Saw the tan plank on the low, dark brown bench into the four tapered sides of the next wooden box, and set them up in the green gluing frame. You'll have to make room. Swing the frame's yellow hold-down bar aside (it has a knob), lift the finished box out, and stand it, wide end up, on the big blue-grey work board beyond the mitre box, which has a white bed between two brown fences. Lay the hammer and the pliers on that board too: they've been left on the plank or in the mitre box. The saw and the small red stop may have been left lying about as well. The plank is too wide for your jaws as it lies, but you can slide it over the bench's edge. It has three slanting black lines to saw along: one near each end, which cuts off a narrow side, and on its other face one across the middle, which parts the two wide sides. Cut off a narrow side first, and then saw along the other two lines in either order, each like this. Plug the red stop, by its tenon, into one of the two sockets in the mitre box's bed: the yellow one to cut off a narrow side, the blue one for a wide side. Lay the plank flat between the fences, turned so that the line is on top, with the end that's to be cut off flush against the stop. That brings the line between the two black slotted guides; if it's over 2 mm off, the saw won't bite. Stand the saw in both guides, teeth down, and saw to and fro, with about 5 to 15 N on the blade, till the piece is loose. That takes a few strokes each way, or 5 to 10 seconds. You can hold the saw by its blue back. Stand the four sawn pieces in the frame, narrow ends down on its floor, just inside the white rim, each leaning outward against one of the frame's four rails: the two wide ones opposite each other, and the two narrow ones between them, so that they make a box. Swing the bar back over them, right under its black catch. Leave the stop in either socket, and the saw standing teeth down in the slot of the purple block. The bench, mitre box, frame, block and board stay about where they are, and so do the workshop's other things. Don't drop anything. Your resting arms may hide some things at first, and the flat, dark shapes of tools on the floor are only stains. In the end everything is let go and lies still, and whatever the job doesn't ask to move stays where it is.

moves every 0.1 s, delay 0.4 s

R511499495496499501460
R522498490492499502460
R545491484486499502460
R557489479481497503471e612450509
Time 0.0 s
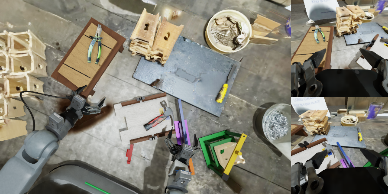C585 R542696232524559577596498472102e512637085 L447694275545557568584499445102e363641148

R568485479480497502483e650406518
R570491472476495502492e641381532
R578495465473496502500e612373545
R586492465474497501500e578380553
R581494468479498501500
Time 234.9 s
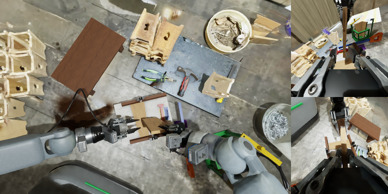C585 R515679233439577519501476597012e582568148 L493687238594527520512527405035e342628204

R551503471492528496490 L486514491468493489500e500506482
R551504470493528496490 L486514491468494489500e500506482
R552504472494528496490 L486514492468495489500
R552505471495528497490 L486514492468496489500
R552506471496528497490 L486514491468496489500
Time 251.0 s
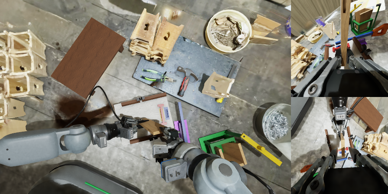C585 R514668232468592524494472596037e579546153 L504698240588544518506528404012e354632215

R498505501500499500463e501507501
R500500501500500500474e502505497
R499500500500500500489
R499500500500500500489
R500500500500500500489
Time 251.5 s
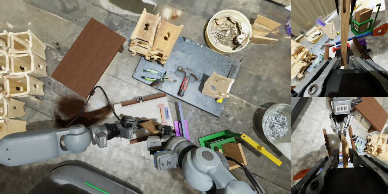C585 R510678234469592524494473596019e577551162 L504698240588544518506528404012e354632215

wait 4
L500500500500500500525
L500500500500500500525
L500500500500500500521
L500500500500500500506
hold
hold
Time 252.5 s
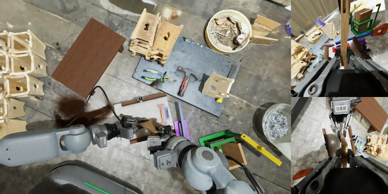C585 R510678234469592524493473596012e578552161 L504698240588544518506528404022e353632215

hold
L492496498
L484492496
R511498497499499498490 L473488494
R523497494498499496490 L469484491
R545494490497498493490 L476488493
R559493486496497490490 L486491494
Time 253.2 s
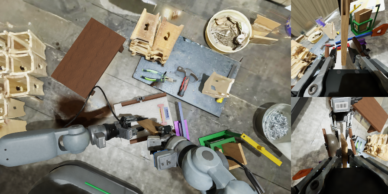C585 R510678234469592524493473596012e578552161 L502697239588544518506528404035e352631215

R566492487495498489490 L494496497
R564491487495498489490e505496473 L497499499
R566491487496498489490e505500473
R563492487496498490490
R564492486495497489490
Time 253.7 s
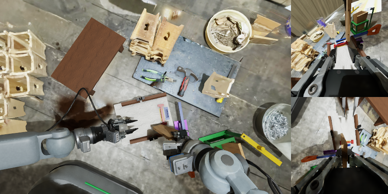C585 R529677228479596517486480597012e579547154 L491692237588544518506528404035e342623214

R565492485495497489490
R565491485495498489490e502503483
R565491485495498489490e503506483
R563492487496498490490
R564493485495497490490
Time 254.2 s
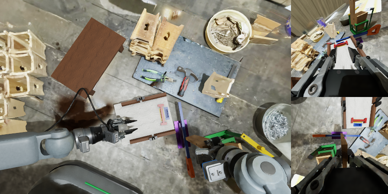C585 R561673219498600506477493597012e580545144 L491692237588544518506528404035e342622214

R547507488497498492490
R527522493498500496490
R509537494
R504543496e503520516
R502545495e503523515
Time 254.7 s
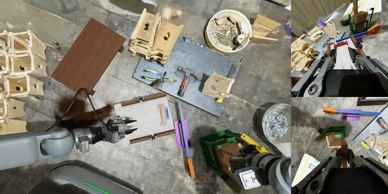C585 R593670212516599498472507596012e580546139 L491692237588544518506528404035e342622214

R500545496
R501539498
R501533498
R502518499
R501506500
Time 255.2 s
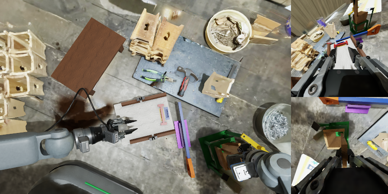C585 R598689209518598496472509596012e581553146 L491692237588544518506528404035e342622214

hold
hold
hold
hold
R499510501
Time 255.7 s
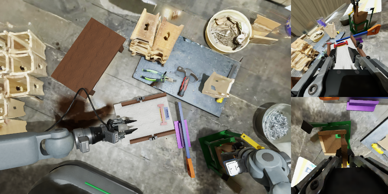C585 R598699208518598496472509596012e581558152 L491692237588544518506528404035e342622214

R499521502
R499527500
R500527501
R501523501500500499490
R501519500
R501515499
R501512499
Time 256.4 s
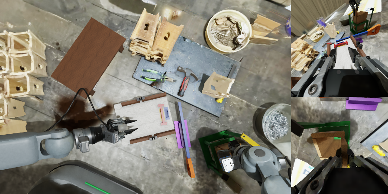C585 R597707209518598496472509596012e580562156 L491692237588544518506528404035e342622214

R501506499e501506498
R500502499e501504496
hold
hold
hold
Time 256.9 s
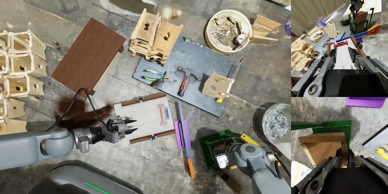C585 R598715210519598496472509595012e579568160 L491692237588544518506528404035e342622214

R500501500
R500502500
R500502500500500500516
R500501500500500500516
R500500501500500500514
R500500501500500500505
hold
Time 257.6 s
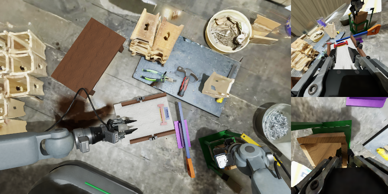C585 R598716209519598496472509596012e580569160 L491692237588544518506528404035e342622214

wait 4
R497487500
R495473500
R491455502
R488445502
R499458504504510503500
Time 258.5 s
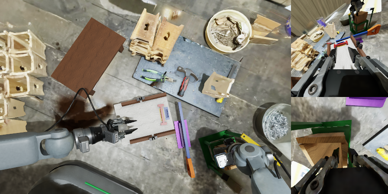C585 R597716209519598496472509596026e580568159 L491692237588544518506528404035e342622214

R513476503507520505500e505499470
R529489499507528505500e505509472
R535493500508532506500
R538495500507533506500
R540495499506534506500
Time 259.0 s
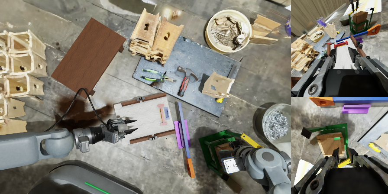C585 R595696210516599497481506598026e582559149 L491692237588544518506528404035e342622214

R539495499505534507519
R540496498504534508519
R541496497503534508514
R541496497502534508500
R534496498502528506500e499517505
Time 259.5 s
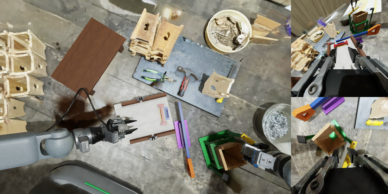C585 R610693210503600504538495592029e583563140 L491692237588544518506528404035e342622214

R529497498501521504500e499515503
R514499499501511502500
R507499499500503500500
hold
hold
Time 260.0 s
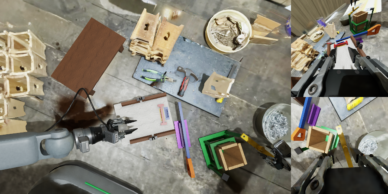C585 R626691210492599511581500558045e583569142 L491692237588544518506528404035e342622214

hold
hold
R499510501
R498519502
R498524501
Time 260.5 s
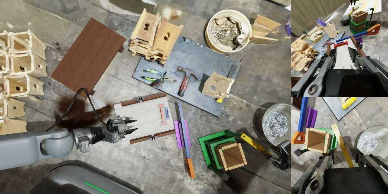C585 R629691209492599512585501553045e583572143 L491692237588544518506528404035e342622214

R499523501
R500514500500501499472
R501505499500501500472
R501500499500501500480
R501500499500500500494
hold
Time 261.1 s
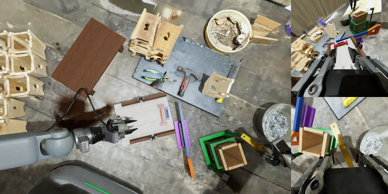C585 R628700210492599511585501553041e582576147 L491692237588544518506528404035e342622214

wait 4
R492500492500508500500
R485500484500516500500
R475499483500519501500
R469499489500519501500
R466499495501518501500
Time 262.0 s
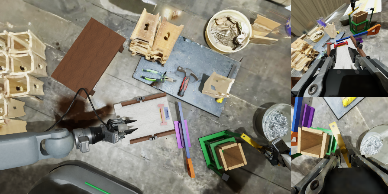C585 R628701210492599512586500551018e582576146 L491692237588544518506528404035e342622214

R463499498501517501500
R462499503501518502500
R461499507501518502500
R468500506500516501500
R472500506500514501500
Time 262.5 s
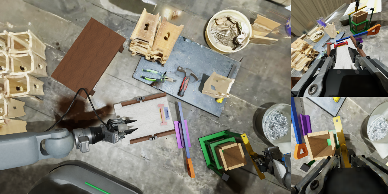C585 R619701202499599513599499517018e583572130 L491692237588544518506528404035e342622214

R480499507500510500500
R483499506499508500500
R490499504499504500522e500494507
R494499502500500500522
R496499502500499501516
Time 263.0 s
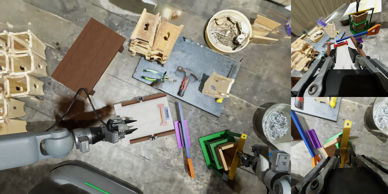C585 R604701205502599515599501485018e583569127 L491692237588544518506528404035e342622214

R499499501500500500505
hold
hold
hold
hold
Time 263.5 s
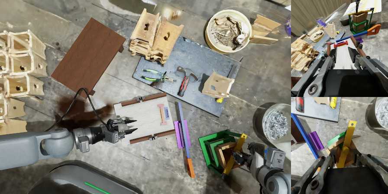C585 R601701206502599514598501480039e583567129 L491692237588544518506528404035e342622214

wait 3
R500484500
R500468500
R497464496
R492469490
R487474483
R485475481
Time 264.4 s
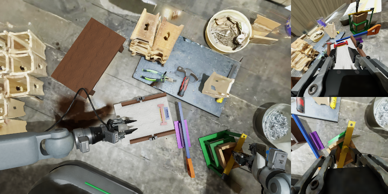C585 R601697206502599514598501479039e583563129 L491692237588544518506528404035e342622214

R485480484
R488484487e493479490
R494491493e496486496
R498496498
hold
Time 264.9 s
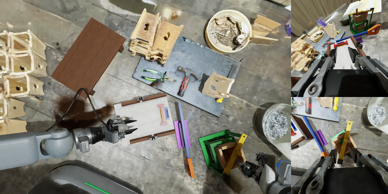C585 R597682200503599514598500480039e580549123 L491692237588544518506528404035e342622214

hold
hold
hold
hold
hold
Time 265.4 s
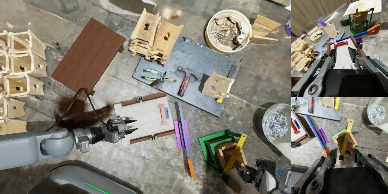C585 R594679198503599514598500480039e579544120 L491692237588544518506528404035e342622214

hold
hold
hold
hold
hold
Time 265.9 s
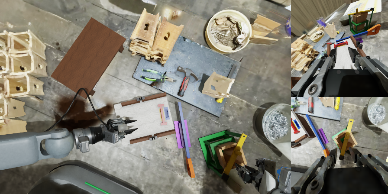C585 R594679197503599514598500480039e579544120 L491692237588544518506528404035e342622214

hold
hold
hold
hold
hold
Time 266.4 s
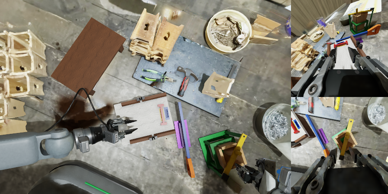C585 R594679197503599514598500480039e579544121 L491692237588544518506528404035e342622214

done
